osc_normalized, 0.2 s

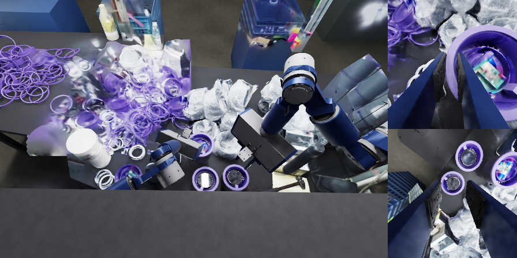R 334 -178 328, -5 6 -100, 80 60 -1, 32. L 488 -5 174, 55 -27 -79, -43 -90 0, 13. Base. Head 0 60. Camera 119 -3 876, 51 -2 -86, 1 -100 3

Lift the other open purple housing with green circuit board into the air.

[0.000, 0.000, 0.000, 0.000, 0.000, 0.000, 0.28, -0.052, -0.084, 0.113, 0.012, 0.002, -0.208, 1.00, 0.000, 0.000, 0.000, 0.000, 0.000]
